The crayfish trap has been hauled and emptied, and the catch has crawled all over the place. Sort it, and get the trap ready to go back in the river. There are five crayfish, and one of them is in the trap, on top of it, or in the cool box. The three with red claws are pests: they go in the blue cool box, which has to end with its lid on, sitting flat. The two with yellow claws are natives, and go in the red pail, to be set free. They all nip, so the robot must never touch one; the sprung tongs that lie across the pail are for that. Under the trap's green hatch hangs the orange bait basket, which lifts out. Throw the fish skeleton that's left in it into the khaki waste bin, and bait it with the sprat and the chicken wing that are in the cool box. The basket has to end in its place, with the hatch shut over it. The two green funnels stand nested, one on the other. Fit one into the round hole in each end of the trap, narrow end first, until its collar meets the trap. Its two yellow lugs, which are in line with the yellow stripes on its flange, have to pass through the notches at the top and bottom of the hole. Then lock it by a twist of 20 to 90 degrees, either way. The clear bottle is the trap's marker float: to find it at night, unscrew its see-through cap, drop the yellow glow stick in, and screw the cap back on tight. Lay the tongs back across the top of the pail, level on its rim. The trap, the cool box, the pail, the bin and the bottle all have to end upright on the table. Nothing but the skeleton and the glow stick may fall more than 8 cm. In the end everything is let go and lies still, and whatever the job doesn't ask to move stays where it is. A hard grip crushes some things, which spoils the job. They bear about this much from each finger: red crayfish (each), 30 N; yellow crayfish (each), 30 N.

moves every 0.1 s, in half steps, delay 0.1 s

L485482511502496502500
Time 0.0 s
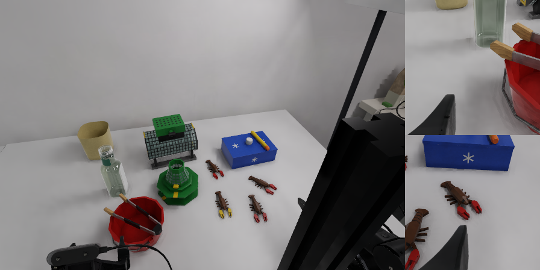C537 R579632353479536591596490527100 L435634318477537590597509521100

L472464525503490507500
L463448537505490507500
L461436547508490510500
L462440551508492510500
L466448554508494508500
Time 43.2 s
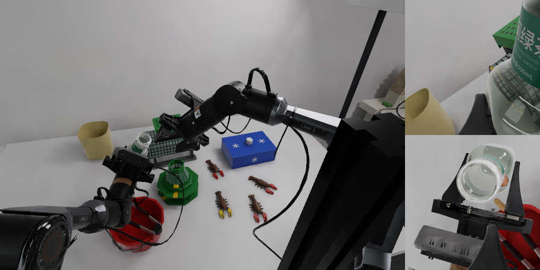C537 R474595364433571521574564519061 L445615379496512599588547498060

R504484499 L404544528481490436490
R504484499 L396548518481486438490
R504486499 L410560509483486449490
R502490500 L423572504485486458490
R500496500 L457578501489492475490
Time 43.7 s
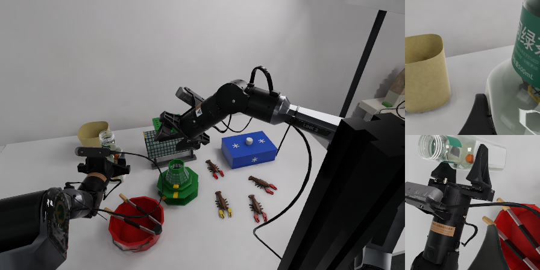C537 R474593363432570521573565520061 L424623383492525597599508506060

L483574502495498487490
L497558503
L502552500
L502536498
L501522496
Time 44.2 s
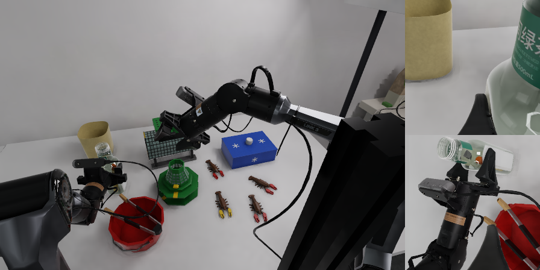C537 R474593363432570521573565520061 L421635384493529595600500508060

L501512496
L501510496
L501512494500500498539
L501512494500500498539
L501510496500500500533
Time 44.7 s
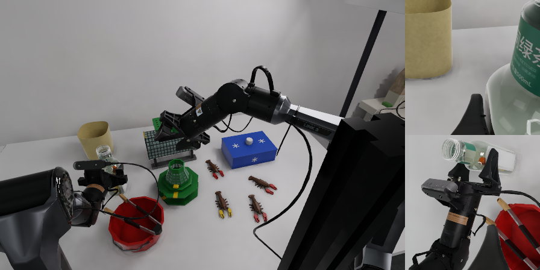C537 R474593363432570521573565520061 L421636384493528596600500508075

L499510496498500500513
L498508498
L498506498
hold
hold
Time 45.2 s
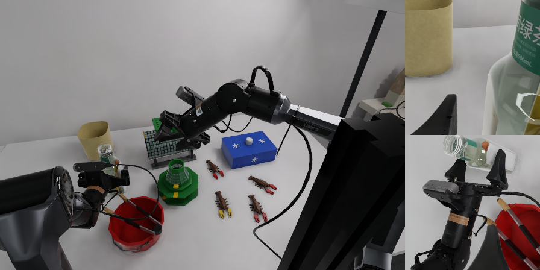C537 R474593363432570521573565520061 L420637383492528596600500508098

hold
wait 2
R513512525505502497500 L504494474
R526522551510504492500 L507486448
R548542587516506483500 L505472421498498502500
R566562609520506476500 L502458406499496504500
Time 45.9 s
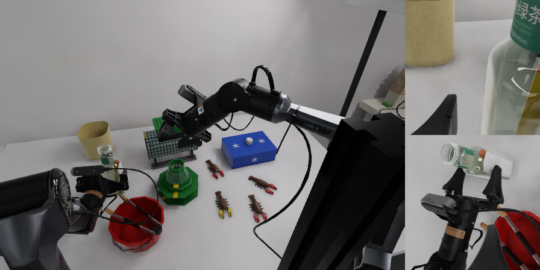C537 R476593368433570524574564520061 L421637378492529595600500509098

R585578623523506468496 L481436420487484513500
R594588629522506464500 L461422436475472519500
R605590626521504462495 L463412436468466513500
R611590619519504461500 L475406427466464505500
R621588611517502461500 L510410410469474491500
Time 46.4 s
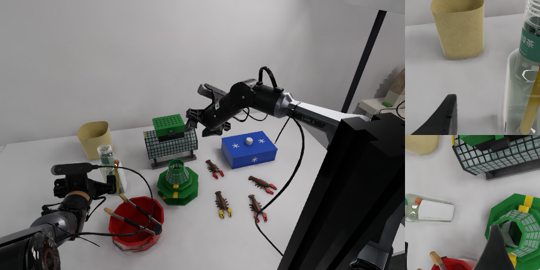C537 R494604392447576538585547525056 L416622362475539589597511522098

R626586606515502460500 L537418398471482483500
R634584597511500459500 L560438396475494476500
R638584588509500459500 L571450399477504474500
R645584577505500460494 L570464417482510478500
R648584570503500460494 L562472434487512483500
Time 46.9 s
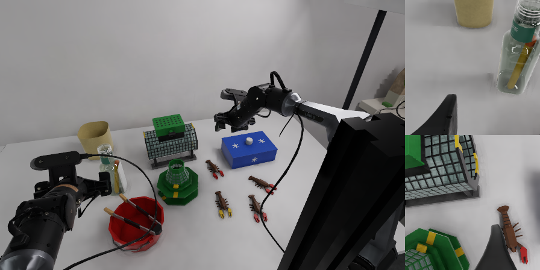C537 R519617412467582547594523526054 L423608342472557577595506530098

R637576555500498463500 L550478452492510488500
R625570544499498467500 L541480464496508491500
R596556527497496475500 L526484477499506494500
R576548519497498479500 L513484488
R545536508495498485500 L507486495
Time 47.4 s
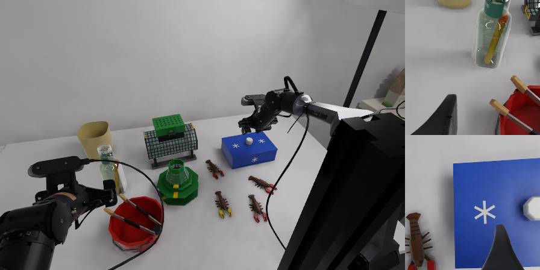C537 R543627422482585549596505527050 L431605334480562576597501525098

R524528501496498491500 L507486497
R515524497495498493500 L506486499
R511524496495498495500 L504486499
R511522496495500495500 L502488498
R511522496495500495500 L502494498
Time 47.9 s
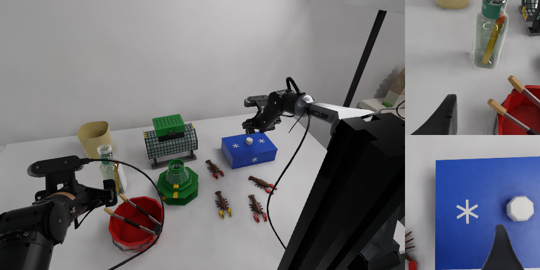C537 R547628423485586549596501528050 L431604334481562576597501524098

R509520496 L502498498
R507514497
R504506499
hold
hold
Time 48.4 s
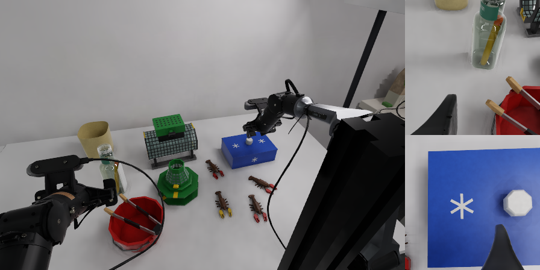C537 R548631423487587547596500528050 L431604333481561577597500524098

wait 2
R495524513
R492546529
R487558538
R485554542
R486538538506500501500
R484530535506500501500
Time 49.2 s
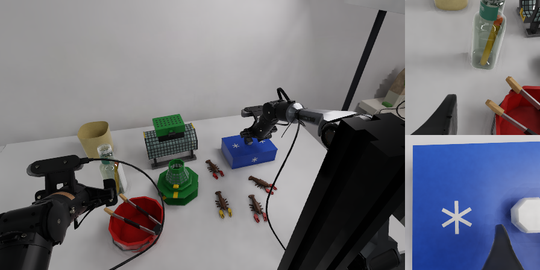C537 R547642427488588545596499527050 L432604333481561577597500523098

R488512526505500503500
R488500516505500503500
R490490510505500503500
R490488508505500503500
R490488506503500503494
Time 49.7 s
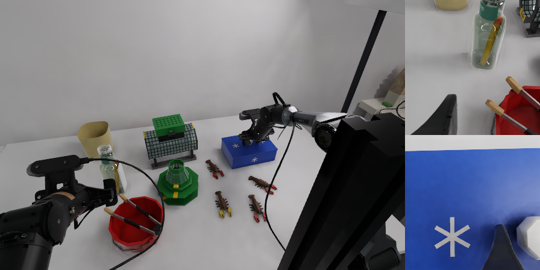C537 R546646430488588546596499528050 L432604333481561577597500523098

R490490506503500503494
R493490505503500503488
R493494503502500502488
R496494501502500502488
R496496501500500502488
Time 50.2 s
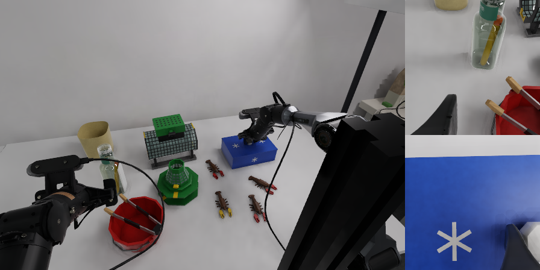C537 R546645431487587547596499528033 L432604333481561577597500523098

R498498500500500502488
R500498500500500500488
R500498500500500500488
R500500500500500500494
R502500500500500500494
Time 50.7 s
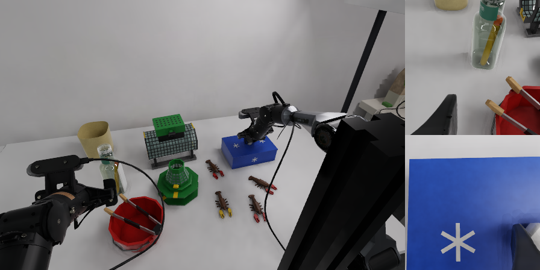C537 R545645431487587547596499528026 L432604333481561577597500523098

R500500500500500500494
R500500500500500500504
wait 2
R500472498
R500444498
R519426515498504502500
R539414529497506505500
